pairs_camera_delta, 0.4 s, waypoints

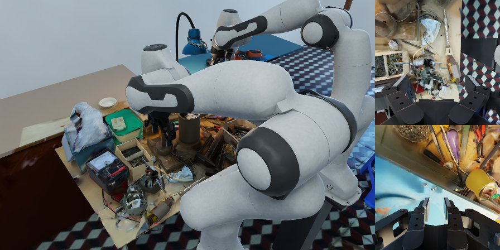R 128 -276 1452, -20 72 67, -41 55 -72, 23. L -88 43 959, 0 78 63, 57 51 -64, 85. Camera 931, 0 -79 -62

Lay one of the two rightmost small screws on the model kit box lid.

R: position x=-5 y=+2 z=+9 rotation rx=+0.4 ry=+0.7 rz=-0.2 grip=-1
